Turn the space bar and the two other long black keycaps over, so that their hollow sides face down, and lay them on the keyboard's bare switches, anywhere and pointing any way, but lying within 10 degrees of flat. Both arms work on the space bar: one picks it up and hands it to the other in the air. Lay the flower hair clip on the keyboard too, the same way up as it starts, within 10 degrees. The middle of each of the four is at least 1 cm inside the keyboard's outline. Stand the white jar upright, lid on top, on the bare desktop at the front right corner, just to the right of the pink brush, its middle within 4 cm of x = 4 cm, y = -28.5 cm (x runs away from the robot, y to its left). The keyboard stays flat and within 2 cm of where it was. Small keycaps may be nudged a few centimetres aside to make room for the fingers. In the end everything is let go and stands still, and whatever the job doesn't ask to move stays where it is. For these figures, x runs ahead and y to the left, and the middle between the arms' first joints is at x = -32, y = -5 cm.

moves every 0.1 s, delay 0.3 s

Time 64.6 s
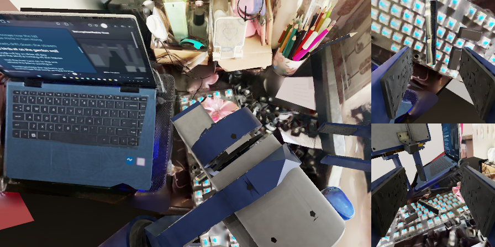C572 R553609276401503515515519597049e608607197 L511627267505600505554502416044e463581217

hold
hold
hold
hold
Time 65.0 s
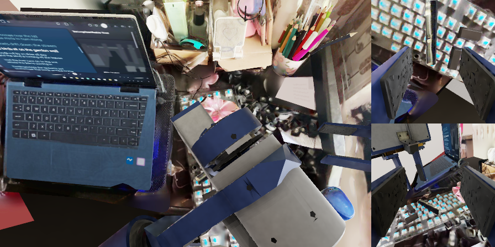C572 R553609276401503515515519597049e608607197 L511627267505600505554502416044e463581217

hold
hold
hold
hold
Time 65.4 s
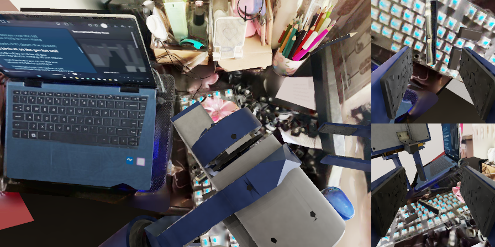C572 R553609276401503515515519597049e608607197 L511627267505600505554502416044e463581217

hold
hold
hold
hold
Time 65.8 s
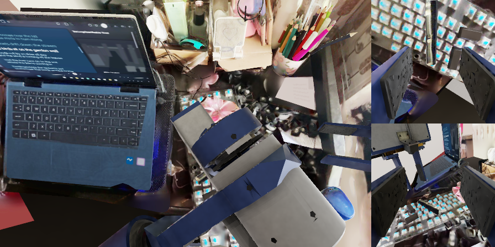C572 R553609276401503515515519597049e608607197 L511627267505600505554502416044e463581217

done
